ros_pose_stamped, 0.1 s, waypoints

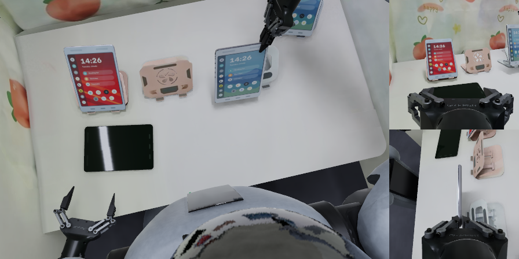R 409 -214 210, -37 39 -84, 91 -3 -41, 7. L 164 265 140, 87 -36 -34, -38 -93 0, 102. Camera 99 23 1005, 18 -4 -98, -22 -98 0
right_pose: {position: {x: 0.4089, y: -0.2144, z: 0.2101}, orientation: {x: -0.717, y: -0.638, z: 0.012, w: 0.279}}
right_gripper: {position: 0.0071}
left_pose: {position: {x: 0.1641, y: 0.2646, z: 0.1399}, orientation: {x: 0.804, y: -0.158, z: 0.563, w: 0.111}}
left_gripper: {position: 0.1018}

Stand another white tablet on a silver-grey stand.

right_pose: {position: {x: 0.4159, y: -0.2251, z: 0.2169}, orientation: {x: -0.718, y: -0.636, z: 0.012, w: 0.282}}
right_gripper: {position: 0.0000}
left_pose: {position: {x: 0.1642, y: 0.2641, z: 0.1399}, orientation: {x: 0.803, y: -0.158, z: 0.563, w: 0.111}}
